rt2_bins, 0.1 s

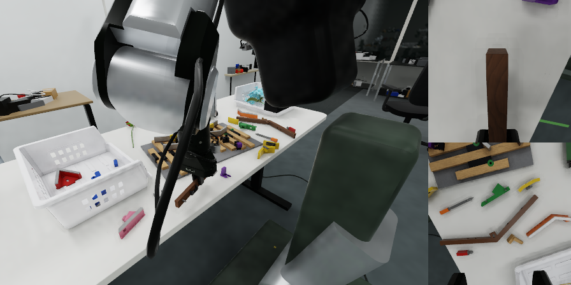R 270 -365 309, 3 18 -98, 93 -36 -3, 58. L 86 204 52, -1 -2 -100, -96 -28 2, 11. Camera -295 509 447, 62 -62 -48, -70 -71 0

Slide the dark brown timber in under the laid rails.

0 128 132 127 129 130 125 160 130 126 129 125 130 133 255
